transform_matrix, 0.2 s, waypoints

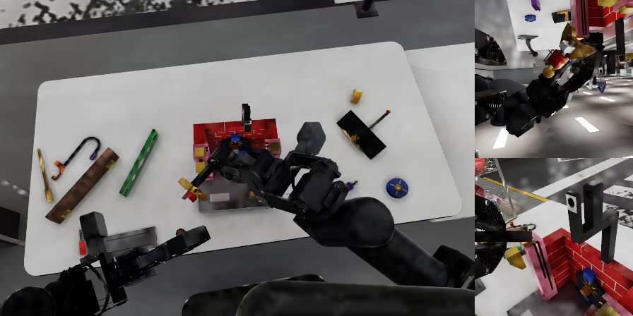R 392 52 255, 52 60 -61, -50 -37 -78, 14. L 243 106 285, 25 -97 6, -9 3 100, 31. Camera 141 58 925, 35 -7 -93, -19 -98 0
right matrix: 0.693 -0.503 0.516 0.392 -0.712 -0.369 0.597 0.052 -0.110 -0.781 -0.614 0.255; gripper: 0.014
left matrix: 0.965 -0.089 0.245 0.243 0.249 0.034 -0.968 0.106 0.078 0.995 0.055 0.285; gripper: 0.031

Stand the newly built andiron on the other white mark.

right matrix: 0.692 -0.514 0.506 0.401 -0.718 -0.423 0.553 0.091 -0.070 -0.746 -0.662 0.256; gripper: 0.000
left matrix: 0.968 -0.174 0.181 0.249 0.185 0.004 -0.983 0.114 0.170 0.985 0.036 0.294; gripper: 0.032
